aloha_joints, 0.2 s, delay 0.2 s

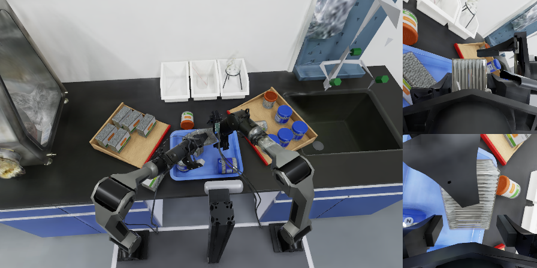R joints 29 109 -91 12 52 97, 395 -35 166, 31 35 -88, 89 22 40, 83. L joints -31 97 -47 24 -26 107, 376 22 171, 69 -63 -35, -19 -63 75, 46. Camera -174 33 1032, 55 -2 -83, -5 -100 -1
[-0.547, 1.690, -0.814, 0.427, -0.454, 1.875, 0.54, 0.507, 1.902, -1.595, 0.206, 0.904, 1.694, 0.98]

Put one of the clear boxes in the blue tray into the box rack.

[-0.543, 1.688, -0.814, 0.425, -0.459, 1.870, 0.33, 0.504, 1.706, -1.424, 0.167, 0.912, 1.544, 0.85]
